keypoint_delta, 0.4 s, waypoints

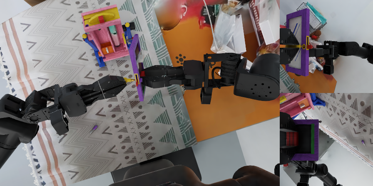R 22 589 49, -97 22 -3, -15 -74 -66, 32. L -52 552 29, 92 18 36, 17 64 -75, 6. Camera 808, 1 100 -1, 100 -1 0

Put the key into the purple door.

R500500500495476479505523521 L505499499499497505501504496
